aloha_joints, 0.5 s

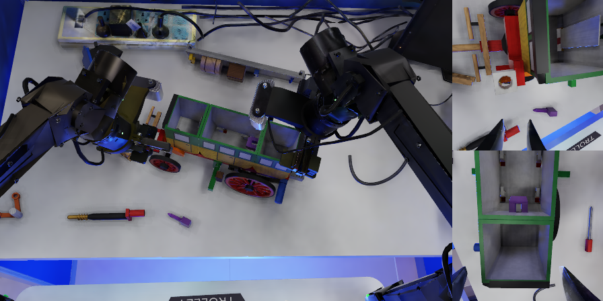R joints 23 91 87 -73 -11 -49, 291 -151 181, 8 25 -97, 95 -31 0, 86. L joints -30 91 77 -58 11 -10, 291 100 148, 13 -32 -94, -38 -89 25, 22. Camera -4 10 856, 38 -7 -92, -4 -100 6
[-0.523, 1.592, 1.343, -1.008, 0.195, -0.170, 0.25, 0.393, 1.592, 1.518, -1.282, -0.190, -0.849, 0.98]

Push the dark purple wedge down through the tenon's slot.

[-0.644, 1.574, 1.306, -1.006, 0.070, -0.691, 0.25, 0.393, 1.592, 1.518, -1.282, -0.190, -0.849, 0.98]
